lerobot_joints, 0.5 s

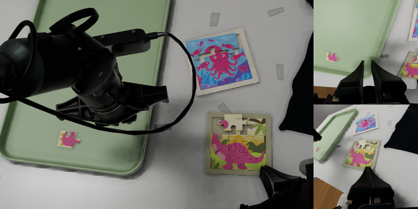R joints 87 126 -13 45 -64 41, 155 -69 15, 66 46 -59, 29 -89 -36, 0. L joints -33 99 -45 3 37 -47, 232 160 60, 5 0 -100, 18 -98 1, 15. Camera 1 0 709, 36 15 -92, 6 -99 -14
{"right_j1.pos": 86.7, "right_j2.pos": 125.7, "right_j3.pos": -12.5, "right_j4.pos": 45.4, "right_j5.pos": -63.9, "right_j6.pos": 41.4, "right_grip.pos": 0, "left_j1.pos": -33.2, "left_j2.pos": 99.3, "left_j3.pos": -44.6, "left_j4.pos": 3.5, "left_j5.pos": 36.7, "left_j6.pos": -47.0, "left_grip.pos": 15}

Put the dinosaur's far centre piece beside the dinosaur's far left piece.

{"right_j1.pos": 86.1, "right_j2.pos": 124.9, "right_j3.pos": -12.6, "right_j4.pos": 44.9, "right_j5.pos": -61.9, "right_j6.pos": 40.3, "right_grip.pos": 0, "left_j1.pos": -42.5, "left_j2.pos": 109.4, "left_j3.pos": -60.7, "left_j4.pos": 2.5, "left_j5.pos": 43.0, "left_j6.pos": -3.5, "left_grip.pos": 15}
